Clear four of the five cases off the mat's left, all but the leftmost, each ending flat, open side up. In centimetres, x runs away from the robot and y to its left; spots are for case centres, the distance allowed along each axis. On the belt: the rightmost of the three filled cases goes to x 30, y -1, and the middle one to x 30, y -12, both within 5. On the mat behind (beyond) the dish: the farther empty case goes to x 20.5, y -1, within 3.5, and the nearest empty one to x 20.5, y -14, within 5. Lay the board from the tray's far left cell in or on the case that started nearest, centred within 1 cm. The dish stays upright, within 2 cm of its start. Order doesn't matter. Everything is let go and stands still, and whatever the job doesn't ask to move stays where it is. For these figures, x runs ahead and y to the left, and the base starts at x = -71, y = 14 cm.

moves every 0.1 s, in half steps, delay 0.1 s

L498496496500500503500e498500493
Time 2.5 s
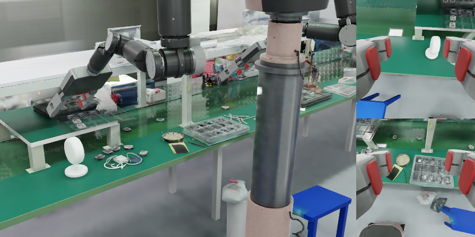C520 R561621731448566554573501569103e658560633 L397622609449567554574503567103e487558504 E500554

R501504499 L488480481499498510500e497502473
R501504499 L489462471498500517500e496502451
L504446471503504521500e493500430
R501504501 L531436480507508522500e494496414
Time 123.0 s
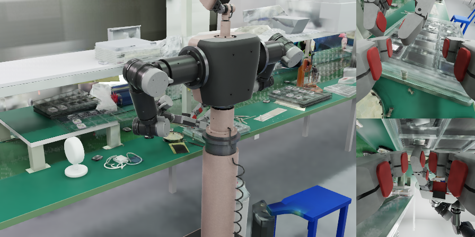C520 R522699779433554450560501420052e613640775 L530701769560543568577492437106e462651639 E500554

hold
hold
R500500500500500500505
hold
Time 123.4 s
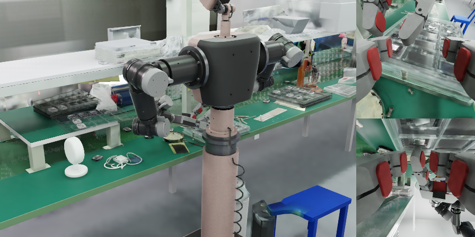C520 R522699779433555450560501420052e613640775 L530701769560543568577492437106e462651639 E500554

hold
hold
R500500500500500500506
hold
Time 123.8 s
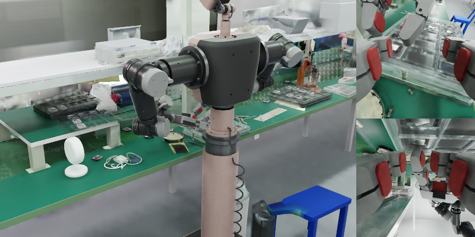C520 R522699779433555450560501420051e613640775 L530701769560543568577492437106e462651639 E500554

hold
hold
hold
hold
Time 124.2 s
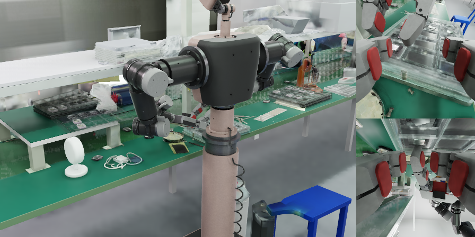C520 R522699779433555450560501420048e613640775 L530701769560543568577492437106e462651639 E500554

hold
R500500500500500500506
hold
hold
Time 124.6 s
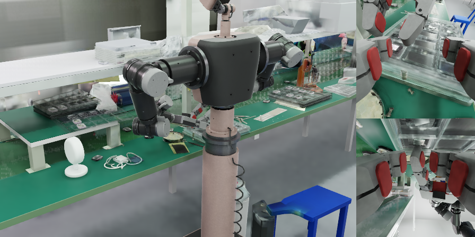C520 R522699779433555450560500420045e613640775 L530701769560543568577492437106e462651639 E500554

R500500500500500500505
hold
hold
hold
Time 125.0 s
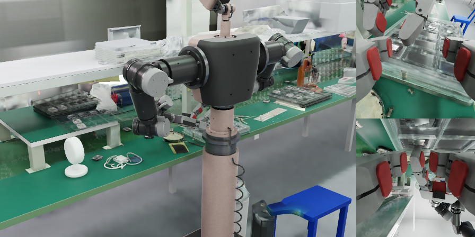C520 R522699779433555450560500420045e613640775 L530701769560543568577492437106e462651639 E500554

R502500501500500500505
hold
hold
hold
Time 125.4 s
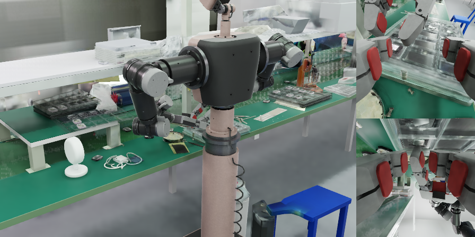C520 R522699779433555450560500420047e613640775 L530701769560543568577492437106e462651639 E500554

R500502500500500500505
hold
hold
R500500500500500500506
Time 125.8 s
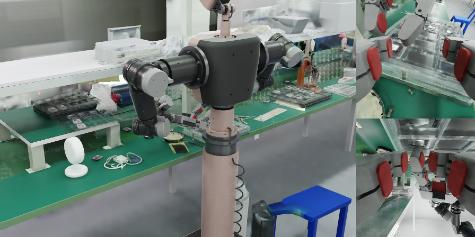C520 R522699779433554450560500420051e613640775 L530701769560543568577492437106e462651639 E500554

hold
hold
hold
R500500500500502500505
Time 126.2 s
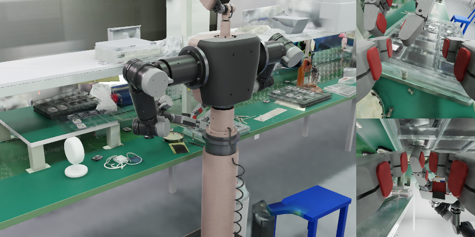C520 R522699779433555450560500420052e613640775 L530701769560543568577492437106e462651639 E500554

hold
hold
hold
hold
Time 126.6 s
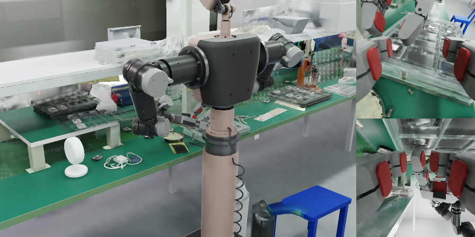C520 R521699779433555450560501420052e613641775 L530701769560543568577492437106e462651639 E500554

hold
hold
R502500501500500500506
R501500498
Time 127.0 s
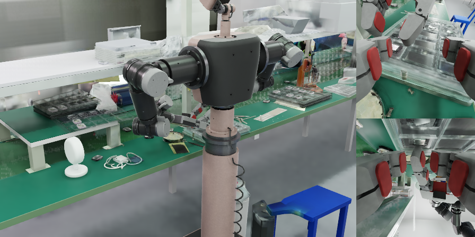C520 R521699779433555450560501420051e613641775 L530701769560543568577492437106e462651639 E500554

hold
hold
R500500500500500500505
hold
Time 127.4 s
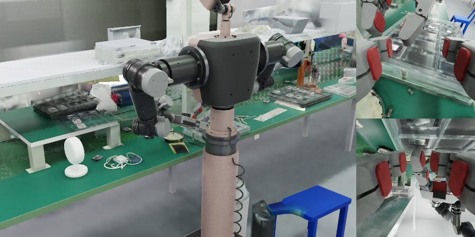C520 R521699779433555450560501420050e613641775 L530701769560543568577492437106e462651639 E500554

hold
hold
hold
hold
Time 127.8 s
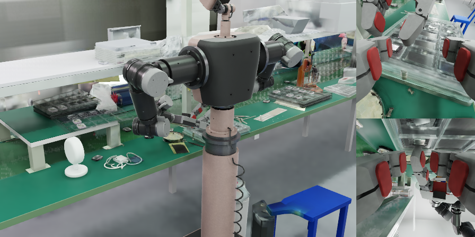C520 R521699779433555450560501420048e613641775 L530701769560543568577492437106e462651639 E500554

hold
R500500500500500500507
hold
hold
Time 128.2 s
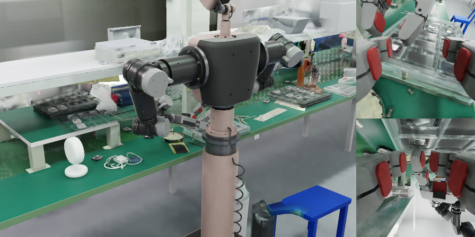C520 R521699779433555450560501420046e613641775 L530701769560543568577492437106e462651639 E500554

hold
hold
hold
hold
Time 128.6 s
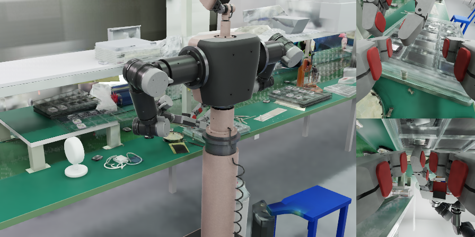C520 R521699779433555450560501420046e613641775 L530701769560543568577492437106e462651639 E500554

R502500501500500500505
hold
hold
hold
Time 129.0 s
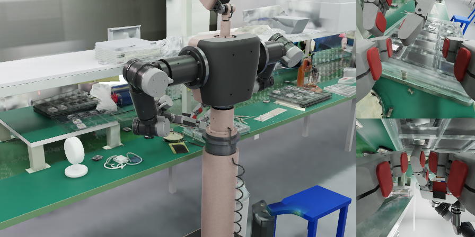C520 R521699779433555450560501420047e613641775 L530701769560543568577492437106e462651639 E500554

R500502500500500500505
hold
hold
R500500500500500500505
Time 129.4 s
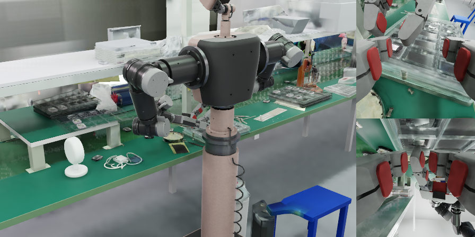C520 R522699779433555450560501420050e613641775 L530701769560543568577492437106e462651639 E500554

hold
hold
hold
hold
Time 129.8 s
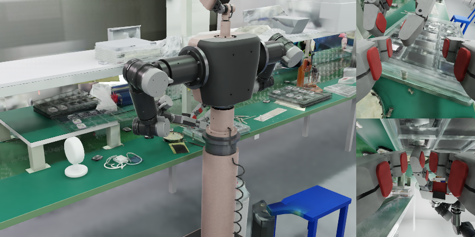C520 R522699779433555450560500420052e613641775 L530701769560543568577492437106e462651639 E500554

hold
hold
hold
hold
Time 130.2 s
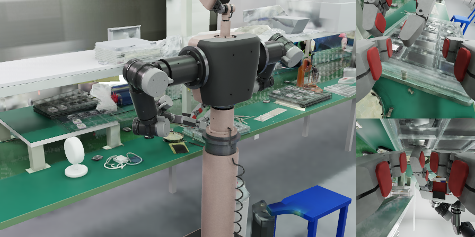C520 R522699779433555450560500420052e613641775 L530701769560543568577492437106e462651639 E500554

hold
hold
R502500501500500500506
hold
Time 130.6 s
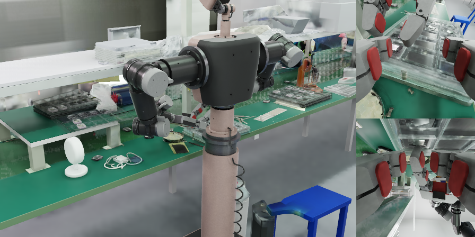C520 R522699779433555450560500420051e613641775 L530701769560543568577492437106e462651639 E500554

hold
R506510502 L501504498
R512520505 L503504500
R509516505 L504502501
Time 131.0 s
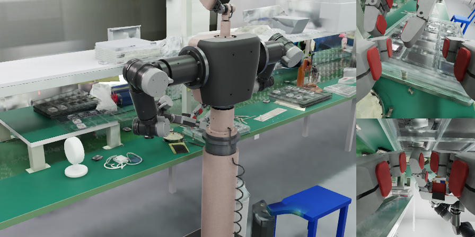C520 R523701779433554450560500420049e613640775 L531702769560543568577492437106e462651639 E500554

R503508503 L503502500
R502504501 L504496501
L504492501
L509490502
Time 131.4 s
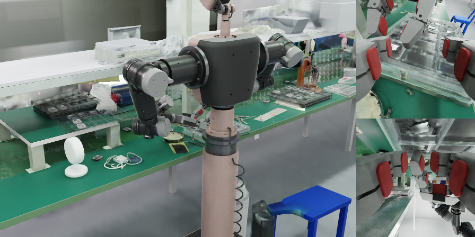C520 R522701780432554450560500420047e613640776 L531702769560543567577491437106e463651639 E500554

R501500498500500500505 L509488505
L509486505
L509486505
L511488506
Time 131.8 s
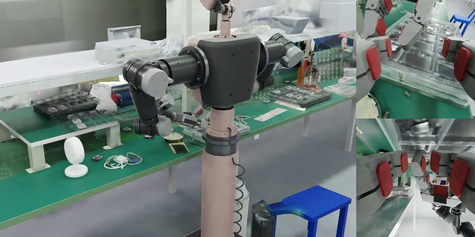C520 R522701780432554450560500420050e613640776 L532700769560544567577490437106e464651640 E500554

L511490506
L509490505
L509492505
L509494505
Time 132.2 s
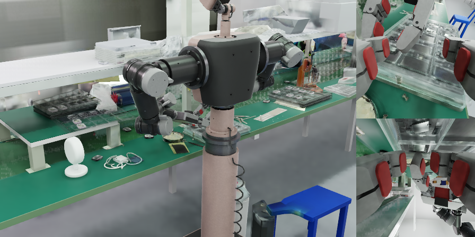C520 R523701780432554450559500420049e614640776 L534699770560544567577490437106e465650641 E500554

L507494504
L506496502
hold
hold
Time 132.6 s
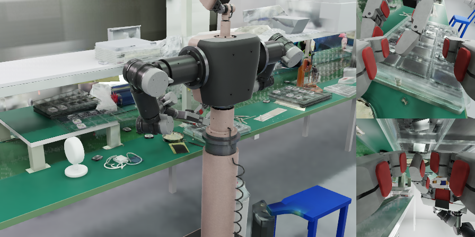C520 R523701780432554450560501420050e613640776 L535698770560544567577490437106e466650641 E500554

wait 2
L502498501
L503498503
L504496501
L504496501
L504498501
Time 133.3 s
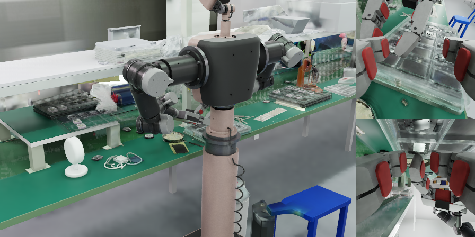C520 R522701780432554450560501420050e613640776 L535697771560544567577490437106e466650642 E500554

hold
hold
hold
hold
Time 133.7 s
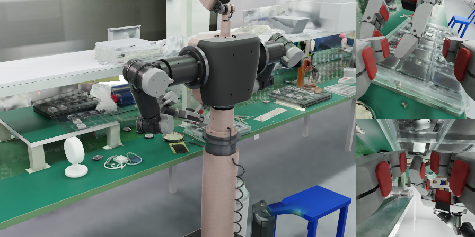C520 R522701780432554450560501420050e613640776 L535697771560544567577491437106e466650642 E500554

hold
hold
L502500501
L503498503
L504496501
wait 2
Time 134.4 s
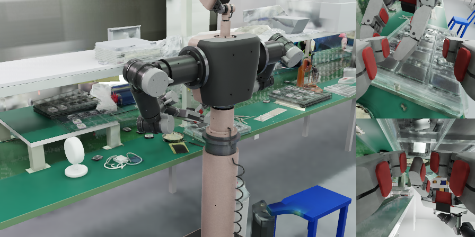C520 R522701780432554450560501420050e613640776 L536695772560543567577491437106e466649642 E500554

hold
hold
R502502501500500500496
hold
R502500501501500498494
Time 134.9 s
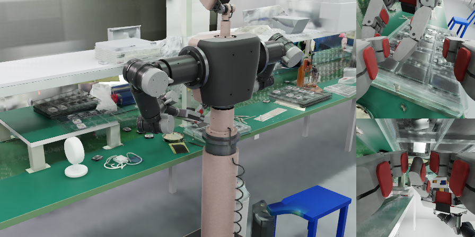C520 R522701780432554450560500420043e613640776 L536695772560543567577491437106e466649642 E500554

R500500500503500500493
R501500498502500501509
R501500498
R500500500500500500506
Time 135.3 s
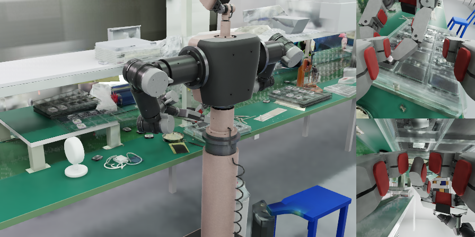C520 R523701780432554450559501420035e614640775 L537695772560543567577490437106e466649643 E500554

hold
hold
hold
hold
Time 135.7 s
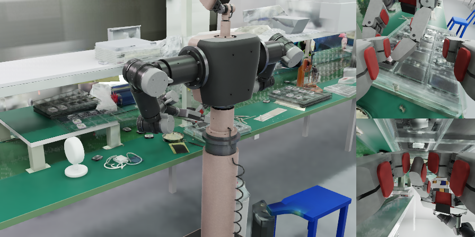C520 R523701780432554450559501420034e614640775 L537695772560543567577490437106e466649643 E500554

hold
hold
hold
hold
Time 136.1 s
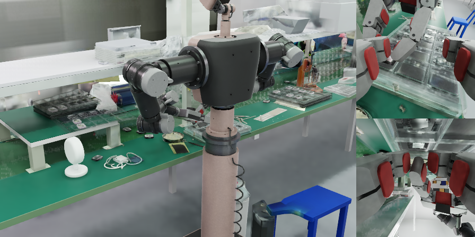C520 R523701780432554450559501420034e614640775 L537695772560543567577490437106e466649643 E500554

hold
hold
hold
hold
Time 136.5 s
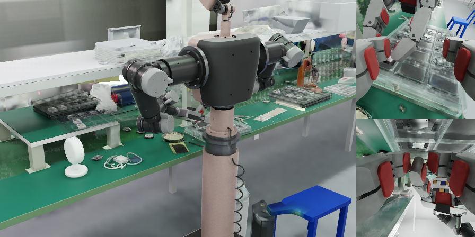C520 R523701780432554450559501420034e614640775 L537695772560543567577490437106e466649643 E500554

hold
hold
hold
hold
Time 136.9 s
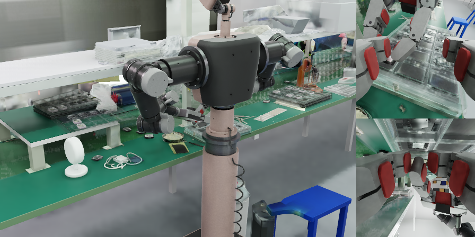C520 R523701780432554450559501420034e614640775 L537695772560543567577490437106e466650642 E500554

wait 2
R498502499500500500505 L486504489
R498502499500500500505 L471508479
R495500496 L468510476
R494500495 L468510476
R492500494 L480506486
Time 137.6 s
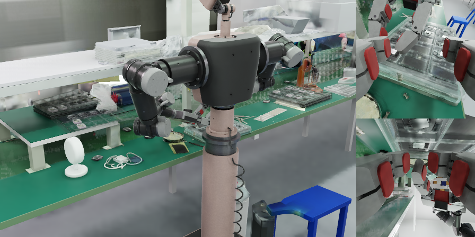C520 R523701780432555451559501419036e614641775 L531697767561543567577491436106e463652639 E500554

R492500494 L494504498
R495496496500500500509
R497492497500500500508
R509488505498500499510
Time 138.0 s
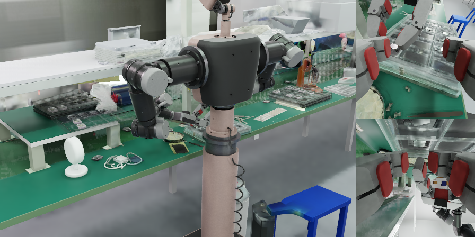C520 R521701779432555451559501419044e614641774 L530698766561544566577491436106e461652637 E500554

R520488511498500499509
R512494507
R503498503500500500506
hold
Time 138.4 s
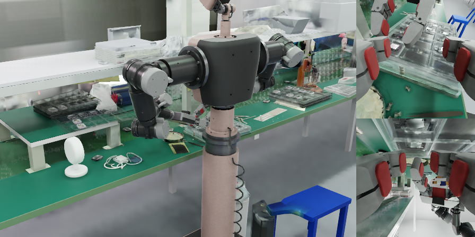C520 R524700779433555450560500420050e615641775 L530698766561544567577491436106e461652637 E500554

hold
hold
R500500500500500500505
hold
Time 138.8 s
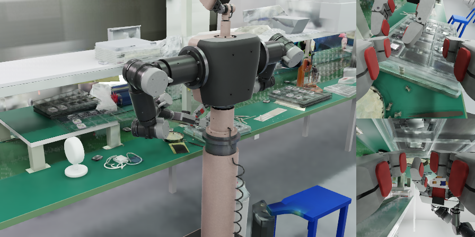C520 R524700779433555450560500420049e615641775 L530698766561544567577491436106e461652637 E500554

hold
R499500502500500500506
hold
hold
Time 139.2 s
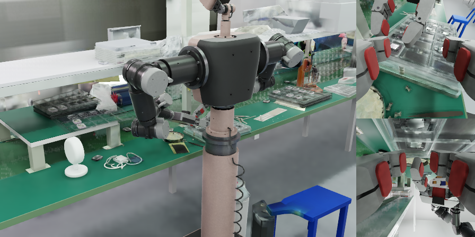C520 R524700779433555450560500420047e614640775 L530698766561544567577491436106e461652637 E500554

hold
R500500500500500500505
hold
hold
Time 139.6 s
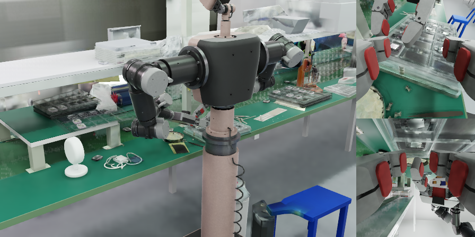C520 R524700779433555450560500420046e614640775 L530698766561544567577491436106e461652637 E500554

R500500500500500500505
hold
hold
hold
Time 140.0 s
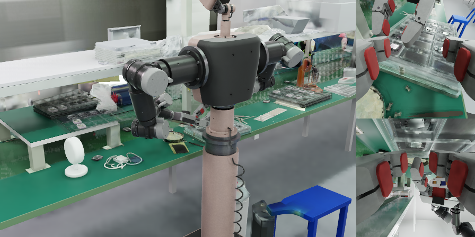C520 R524700779433555450560500420046e614640775 L530698766561544567577491436106e461652637 E500554

R500500500500500500506
hold
hold
hold
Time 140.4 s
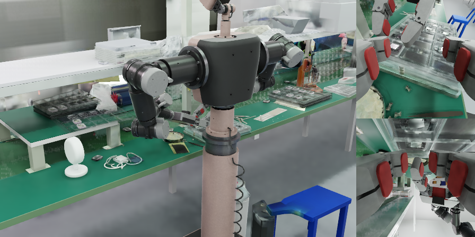C520 R524700779433555450560500420049e614640775 L530698766561544567577491436106e461652637 E500554

hold
hold
hold
hold
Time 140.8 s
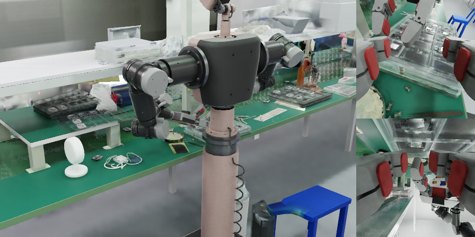C520 R524700779433555450560500420050e614640775 L530698766561544567577491436106e461652637 E500554

hold
hold
hold
R500500500500500500505
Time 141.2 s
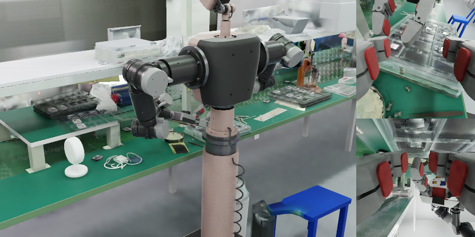C520 R524700779433555450560500420052e614640775 L530698766561544567577491436106e461652637 E500554

hold
hold
hold
R500500500500500500505
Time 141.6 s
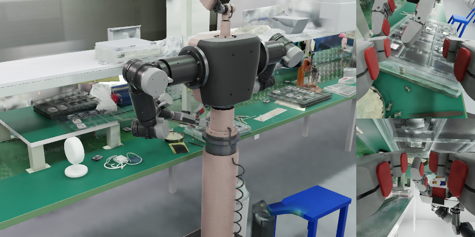C520 R524700779433555450560500420051e614640775 L530698766561544567577491436106e461652637 E500554

hold
hold
hold
hold
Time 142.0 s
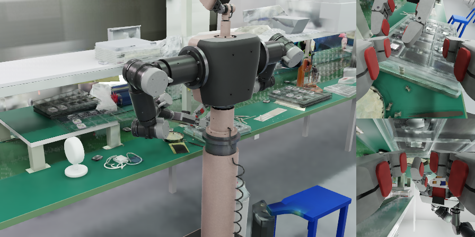C520 R524700779433555450560500420052e614640775 L530698766561544567577491436106e461652637 E500554

hold
hold
R500500500500500500505
hold
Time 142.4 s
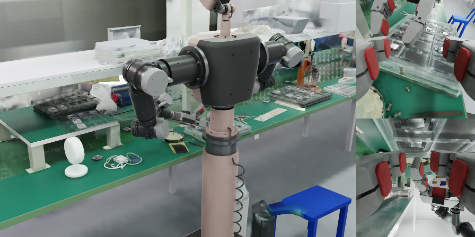C520 R524700780433555450560500420050e614640775 L530698766561544567577491436106e461652637 E500554

hold
hold
R500502500500500500505
hold
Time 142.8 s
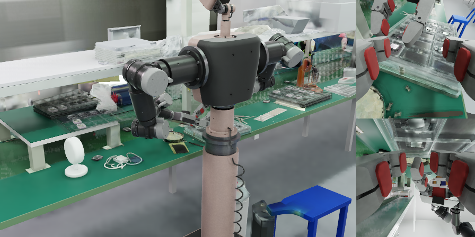C520 R524700780433555450560500420049e614640775 L530698766561544567577491436106e461652637 E500554

hold
R500500500500500500505
hold
hold
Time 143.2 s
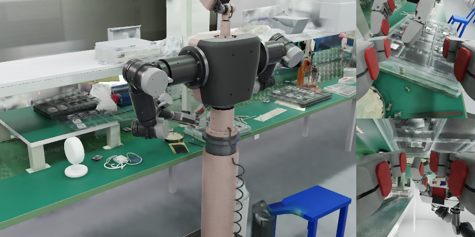C520 R524700780433555450560500420046e614640775 L530698766561544567577491436106e461652637 E500554

hold
hold
hold
hold
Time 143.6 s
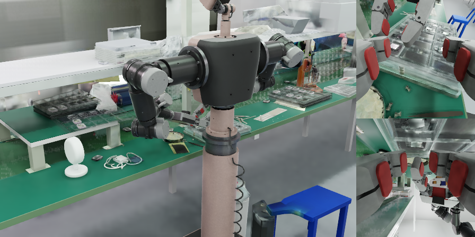C520 R524700780433555450560500420045e614640775 L530698766561544567577491436106e461652637 E500554

R500500500500500500506
hold
hold
hold
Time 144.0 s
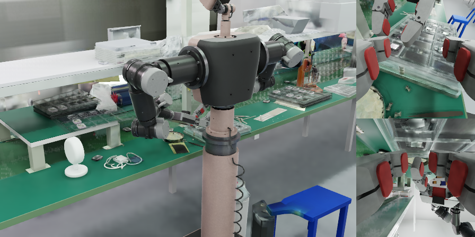C520 R524700780433555450560500420048e614640775 L530698766561544567577491436106e461652637 E500554

hold
hold
hold
R498500499500500500505
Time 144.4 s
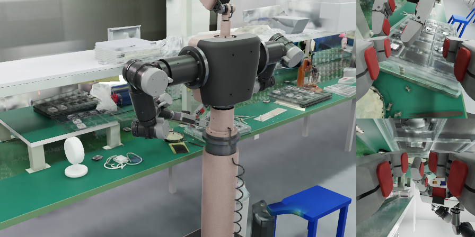C520 R524700780433555450560500420051e614640775 L530698766561544567577491436106e461652637 E500554

hold
hold
hold
R500500500500500500505
